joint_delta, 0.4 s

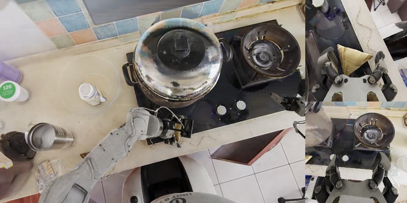R joints -118 -59 148 -129 -27 -19 64, 332 -476 209, 82 7 -57, 9 -100 0, 104. L joints -134 74 156 -86 66 -54 -29, 286 -112 20, -22 -69 -69, -92 39 -10, 111. Camera 248 24 863, 23 -6 -97, -24 -97 0

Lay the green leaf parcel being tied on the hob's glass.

R500500500500500500500501 L449473520439387529425502
